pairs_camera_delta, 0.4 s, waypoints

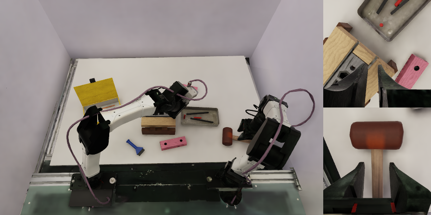R 386 130 945, -2 59 80, 20 -79 58, 45. L 67 19 934, 41 6 91, 62 71 -33, 18. Camera 944, 0 -52 -85

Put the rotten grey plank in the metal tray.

R: rotation rx=+0.1 ry=+0.0 rz=+0.0 grip=+1 | L: position x=-61 y=-13 z=+9 rotation rx=-0.4 ry=-15.2 rz=-34.2 grip=+1
